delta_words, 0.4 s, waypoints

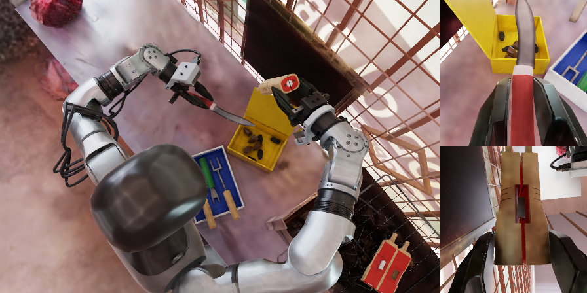R 126 568 270, -50 30 81, -86 -12 -49, 42. L -33 742 305, 76 45 -46, -50 -4 -87, 18. Camera 867, 0 97 25, 100 0 0

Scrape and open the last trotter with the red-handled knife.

R left 28 up 21 away 22 tipaway 8 cw 10 tipleft 15 close 42 L left 5 up 10 near 5 tipnear 10 ccw 10 tipright 14 close 18
